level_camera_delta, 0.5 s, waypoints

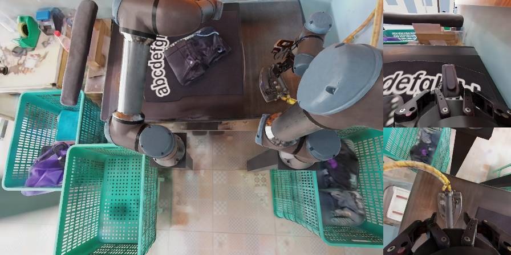R 363 878 486, 0 100 0, -96 0 -28, 76. L -247 976 896, -67 74 3, 3 -1 100, 50. Camera 1036, -8 96 26, 100 8 0

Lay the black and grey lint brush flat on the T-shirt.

R500500500500500500501 L500518500500500500461
